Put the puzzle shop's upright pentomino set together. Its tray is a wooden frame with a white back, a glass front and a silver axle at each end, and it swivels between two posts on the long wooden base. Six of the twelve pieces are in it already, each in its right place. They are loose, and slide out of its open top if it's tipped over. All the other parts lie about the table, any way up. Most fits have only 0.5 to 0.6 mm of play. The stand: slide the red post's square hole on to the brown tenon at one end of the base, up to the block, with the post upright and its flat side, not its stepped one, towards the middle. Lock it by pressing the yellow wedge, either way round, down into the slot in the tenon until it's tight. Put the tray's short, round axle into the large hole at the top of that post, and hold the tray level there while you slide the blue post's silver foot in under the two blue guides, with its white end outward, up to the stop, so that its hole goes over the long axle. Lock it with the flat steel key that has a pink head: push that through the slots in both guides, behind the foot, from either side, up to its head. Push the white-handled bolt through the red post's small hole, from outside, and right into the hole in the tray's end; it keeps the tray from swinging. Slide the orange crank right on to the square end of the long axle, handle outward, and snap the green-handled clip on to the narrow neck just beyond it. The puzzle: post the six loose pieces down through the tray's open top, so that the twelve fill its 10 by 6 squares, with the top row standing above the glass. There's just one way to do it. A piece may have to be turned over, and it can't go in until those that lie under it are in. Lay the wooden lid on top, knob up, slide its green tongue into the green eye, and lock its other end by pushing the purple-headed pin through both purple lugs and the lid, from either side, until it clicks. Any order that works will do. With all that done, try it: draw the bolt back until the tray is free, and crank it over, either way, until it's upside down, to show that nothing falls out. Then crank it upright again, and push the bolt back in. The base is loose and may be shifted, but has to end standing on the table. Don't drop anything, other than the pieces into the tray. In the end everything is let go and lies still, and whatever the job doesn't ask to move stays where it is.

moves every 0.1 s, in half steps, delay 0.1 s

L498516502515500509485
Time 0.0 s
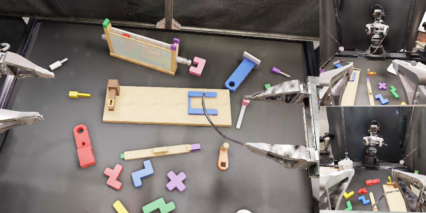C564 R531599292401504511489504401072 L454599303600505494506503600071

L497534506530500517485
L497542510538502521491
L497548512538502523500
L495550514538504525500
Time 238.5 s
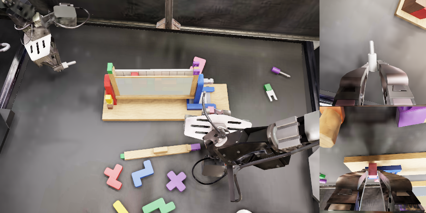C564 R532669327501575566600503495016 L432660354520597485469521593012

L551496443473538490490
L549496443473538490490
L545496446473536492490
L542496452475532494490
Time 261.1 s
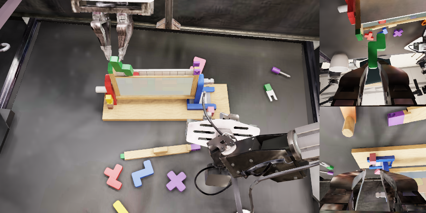C564 R532658320501575566600503494026 L476617333499574433401509512014

L501510512485492509490
L503514508487494509490
L503514510487494509490
L501512512489492507490
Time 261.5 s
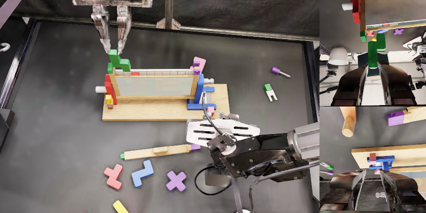C564 R532658320501575566600503494026 L475617336499569428400506507014

L501508506490494505490
L502508504494496505490
L502508500494498505490
L502508500494498505490
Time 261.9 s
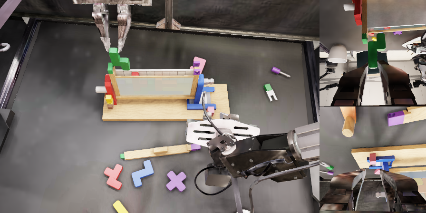C564 R532658320501575566600503494026 L475617337499567426400504506014

L504506498494498503490
L502506498494496503490
L502504500
L500504500
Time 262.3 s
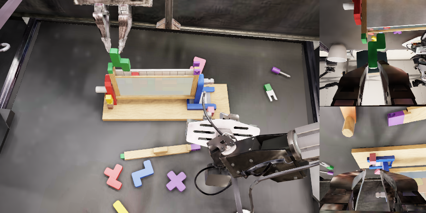C564 R532658320501575566600503494026 L475618337499566425400504505014

L500506500
hold
hold
hold
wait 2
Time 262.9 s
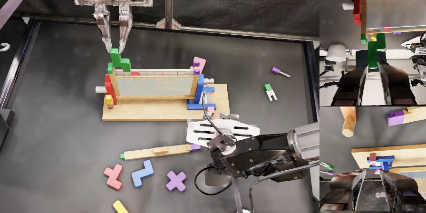C564 R532658320501575566600503494026 L475618337499566425400503504014

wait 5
L498506500
L498510500
L498514500
L498514500
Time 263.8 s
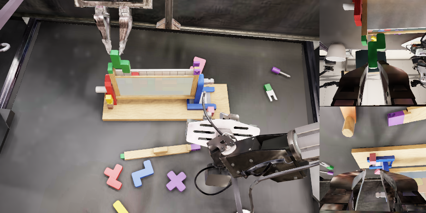C564 R532658320501575566600503494026 L475619337499565424400502503014

L498510500
L498504500
hold
hold
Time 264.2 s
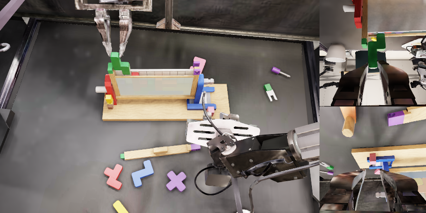C564 R532658320501575566600503494026 L475621337499565424400502503014

hold
hold
hold
hold
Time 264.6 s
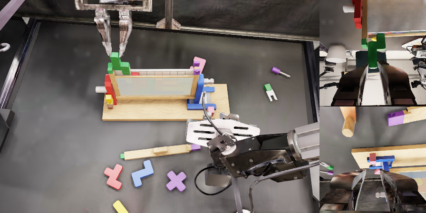C564 R532658320501575566600503494026 L475621337499565424400503504014

L500500500498500500490
L498504500
L500506500496498500490
L500508500
L502512498
L502516498498498500490
L502520500
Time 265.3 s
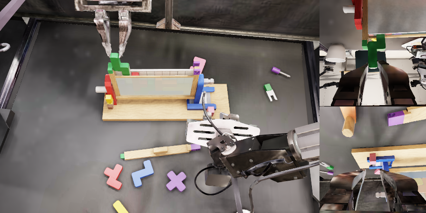C564 R532658320501575566600503494026 L475622337500565424400503503014

L500518500
L500520500
L500520500
L500522500
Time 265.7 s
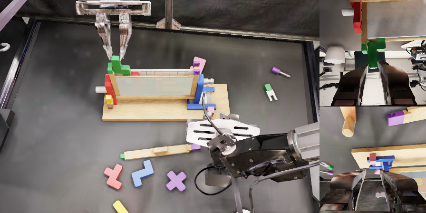C564 R532658320501575566600503494026 L475625337501564423400504502014

L500522500
L500516502
L500510500
L500508500
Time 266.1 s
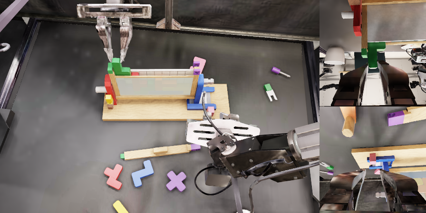C564 R532658320501575566600503494026 L475626337501564423400504502014

L500508500
L500508500
L500508500
L500508500
L500506498
L500506500
L500508500
L500508498
L500508498
L500502500500500500514
L500500502500500500514
L500498500500500500512
L500494498
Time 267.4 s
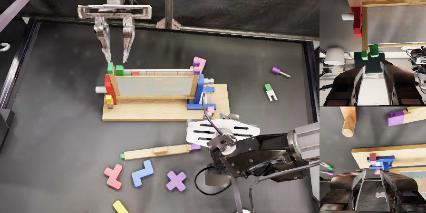C564 R532658320501575566600503494026 L475627337501564423400503502027

L500494500
L500494498
L500478520
L499460540
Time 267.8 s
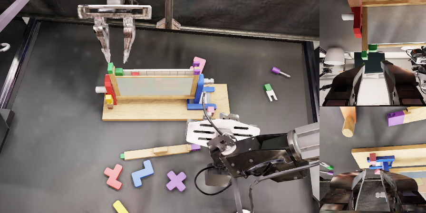C564 R532658320501575566600503494026 L475627337500564423400503502027

L501444552
L502434550
L503450530
L503470512
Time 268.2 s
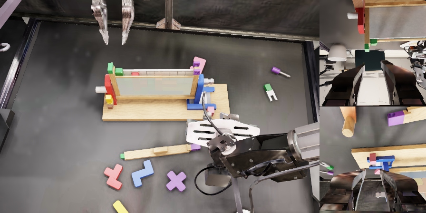C564 R532658320501575566600503494026 L474620345500563423400503502027

L504486502
L504490502
L504490502
L504490500
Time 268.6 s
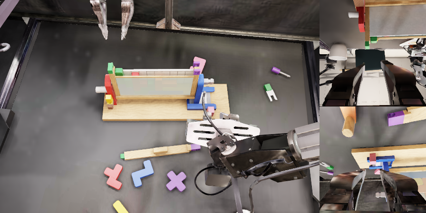C564 R532658320501575566600503494026 L474618346500563423400503502027

L502492498
L502496498
hold
L502496500
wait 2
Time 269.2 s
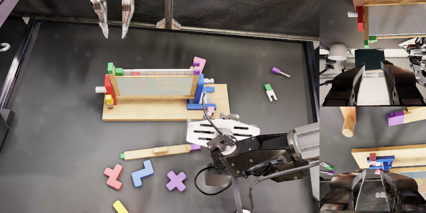C564 R532658320501575566600503494026 L475617346501564423400503502027

hold
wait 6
R479502490486504503514
R456504480470510507514
R433504472461514509509
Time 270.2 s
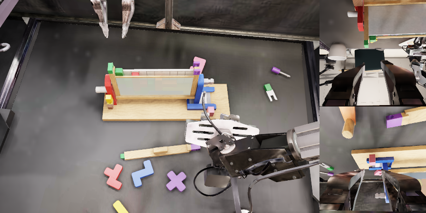C564 R529658318502579561600504492038 L475617346501564423400504502027

R425506468459514510500
R420506463459514510500
R416504461459514512500
R441502473473510508500
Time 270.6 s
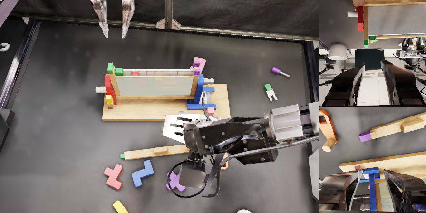C564 R518659313502590543599506484040 L475617346501564423400504501027

R441502473473510508500
R433502470467512509500
R444500475472510506500
R442498475472510506500
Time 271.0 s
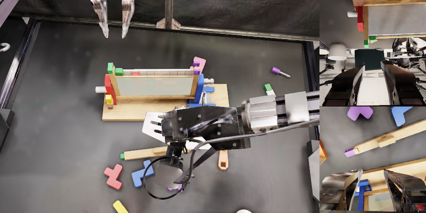C564 R507660308500597524597506476040 L475617346501564423400504501027

R431498470467510509500
R444496475475508508500
R439498473473510508500
R427496468467512511500
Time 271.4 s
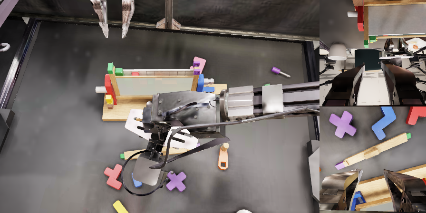C564 R499660305498599511596505471040 L475617346501564423400504501027

R443494473473510508500
R439492473471510509500
R431492470467512511500
R444492477475508510500
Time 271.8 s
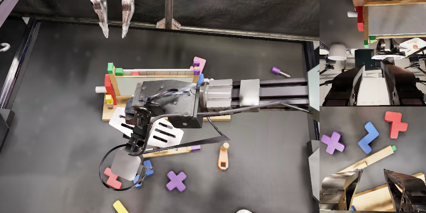C564 R490661301495600494594503465040 L475617346501564423400504501027

R446488477473508510500
R444486477471510511500
R448486478473510508500
R460496481481506508500
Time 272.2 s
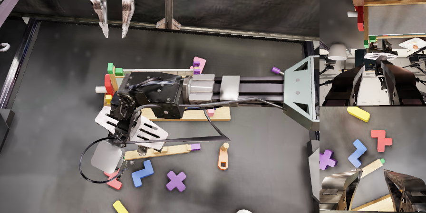C564 R481662297490597478591500459040 L475617346501564423400504501027

R470504483487504507500
R476506482491502507500
R477504484493502507500
R479504486495502506500
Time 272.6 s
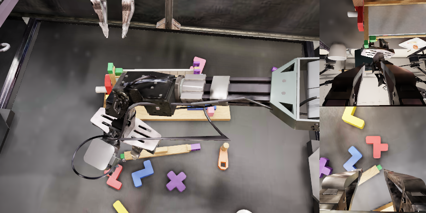C564 R478664295489596473590498457040 L475617346501564423400504501027

R479500486495502506500
R481500486495500506500
R479500484495500506500
R481494486494500505500
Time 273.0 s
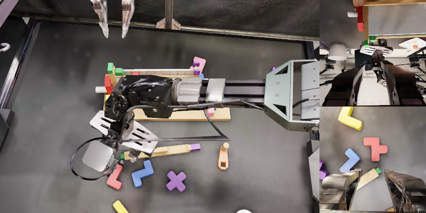C564 R477667295488595471590498456040 L475617346501564423400504501027

R485490489496500504500
R487488489496500504500
R489486489
R487486489
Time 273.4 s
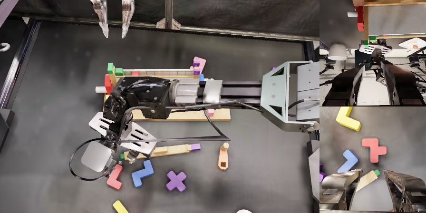C564 R476668294488595470590498456040 L475617346501564423400504501027

R489486489
R491488493
R493490493
R496492496
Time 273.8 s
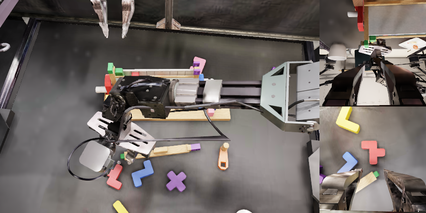C564 R475667293486594469590499456040 L475617346501564423400504501027

R497496494
R498496498
hold
hold
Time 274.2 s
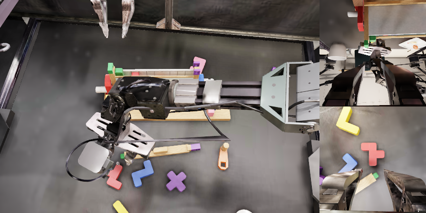C564 R475667293486594469590499456040 L475617346501564423400504501027

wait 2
R497510494
R495518492
R495526490
R499526492
R503528494
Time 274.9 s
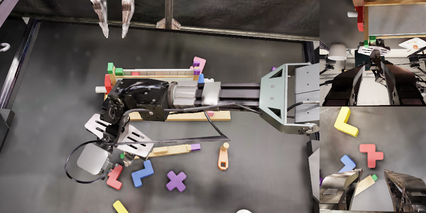C564 R474668292485594469590500456040 L475617346501564423400504501027

R503528492
R503530492
R503530492
R505532492
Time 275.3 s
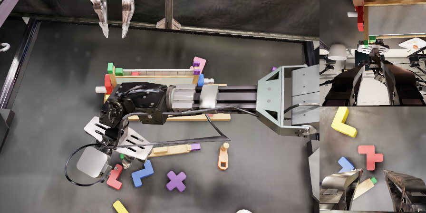C564 R473670291485594470590501456040 L475617346501564423400504501027

R507528493
R506522495
R510520497
R510518497
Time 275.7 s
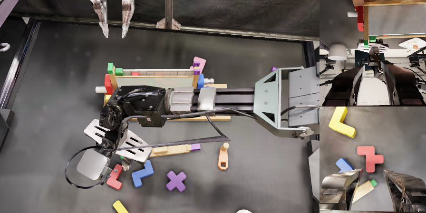C564 R472672291484594470590501456040 L475617346501564423400504501027

R508516497
R510518497
R508514497
R506510497
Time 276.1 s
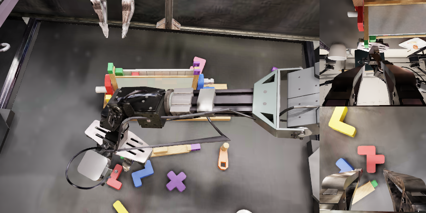C564 R473673291485594469590500456040 L475617346501564423400504501027

R504506500
hold
hold
R500500500500500500461
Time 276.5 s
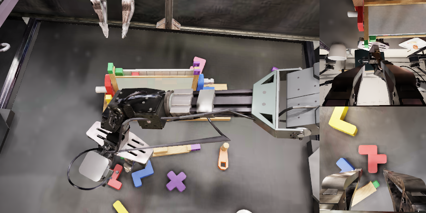C564 R474674290486594469590499456040 L475617346501564423400504501027

R500500500500500500461
R500498500500500502474
R500500500500500500485
R500500502500500500485
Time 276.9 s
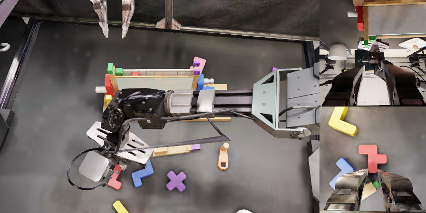C564 R474674290486594469590499456017 L475617346501564423400504501027

R500500502500500500485
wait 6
R502474500
R500450502
R498426500
R490404503
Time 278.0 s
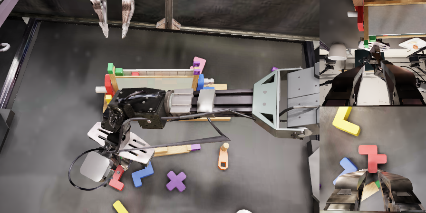C564 R475672290489594468590496457017 L475617346501564423400504501027

R486420505503502508490
R488448501503502508490
R490466503503502506490
R490470503503500506490
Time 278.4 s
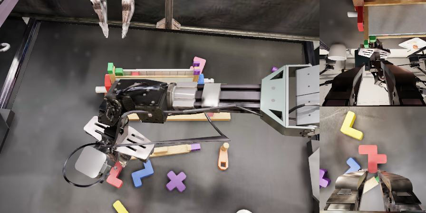C564 R475665290488594469590497457017 L475617346501564423400504501027

R490470501501500506490
R488470503503500508490
R490474501501502506490
R494482499
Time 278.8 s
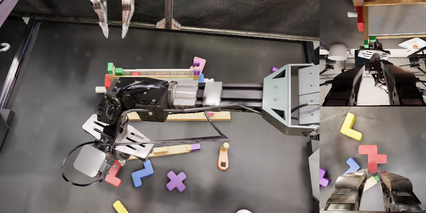C564 R474663290487594469590498456017 L475617346501564423400504501027

R496492500
hold
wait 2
R511488513516496497490
R520474526532492493490
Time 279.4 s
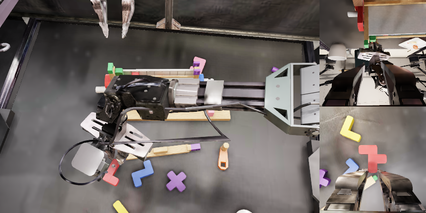C564 R474661291486595471590500456017 L475617346501564423400504501027

R529464536541490492490
R534460541543488492490
R538460545543488490490
R545466550545490488490
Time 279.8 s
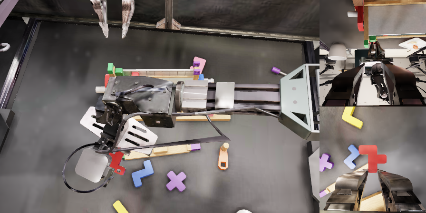C564 R478653297491599495593507463017 L475617346501564423400504501027

R547466552545490488490
R547464552545490488490
R549464552545490486490
R547464552545490486490
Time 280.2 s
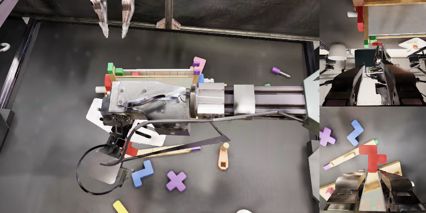C564 R485644306495598520595511470017 L475617346501564423400504501027

R549464554545490486490
R547462554547490488490
R547462554547490486490
R545462554547490486490
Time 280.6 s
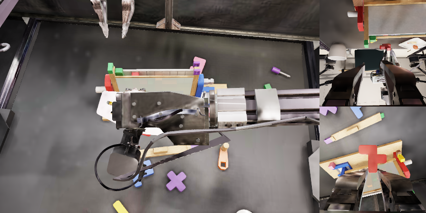C564 R491637313498591541597512478017 L475617346501564423400504501027

R545462556547490486490
R545462554547490486490
R545462554547488486490
R543460554547490486490
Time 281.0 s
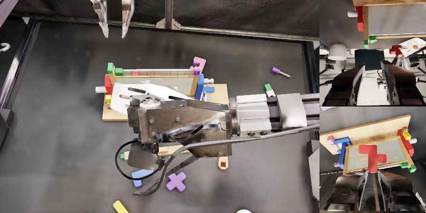C564 R498628321500577563598512486016 L475617346501564423400504502027

R541462553547488486490
R539460551549490486490
R538462547549488484490
R536464547549488484490
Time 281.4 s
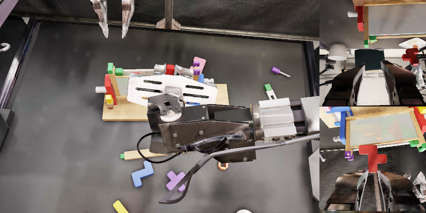C564 R506618331499556583599509495016 L475617346501564423400504502027

R525482536539490487490
R516502525529494487490
R512516519521494488490
R509522515519494488490
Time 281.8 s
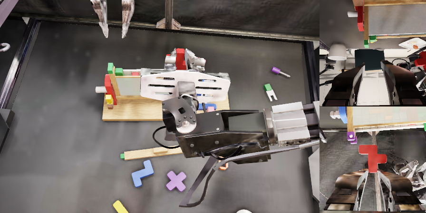C564 R509615335497541591600506500016 L475617346501564423400504502027

R507520513517496490490
R505516512511498491490
R503518508507498489490
R501518506507498489490
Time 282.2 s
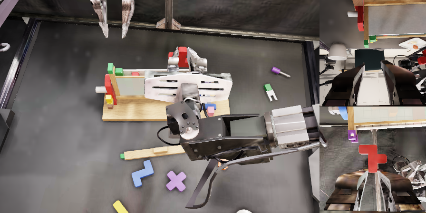C564 R510615336497537593600506501016 L475617346501564423400504502027

R503516506505498490490
R503516506505498490490
R501516506505498492490
R500516504503498492490
